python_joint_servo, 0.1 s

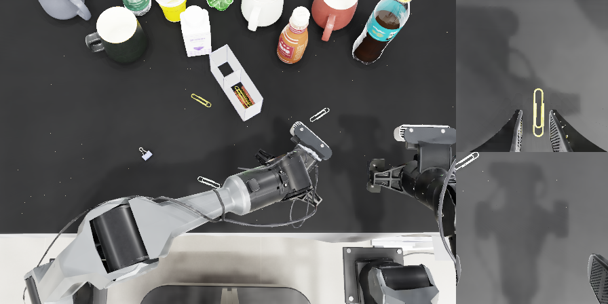R joints 1 52 -42 -3 62 4, 197 -312 151, 41 -2 -91, -3 -100 1, 98. L joints -70 123 -100 10 60 -30, 205 -128 43, 16 -14 -98, -68 -73 -1, 20. Camera 54 -5 893, 24 -1 -97, -3 -100 0
right.servo_j([0.013, 0.910, -0.730, -0.059, 1.079, 0.077])
right.gripper.move(0.098)
left.servo_j([-1.225, 2.153, -1.744, 0.168, 1.046, -0.519])
left.gripper.move(0.020)

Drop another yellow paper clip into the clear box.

left.servo_j([-1.224, 2.152, -1.732, 0.157, 1.042, -0.514])
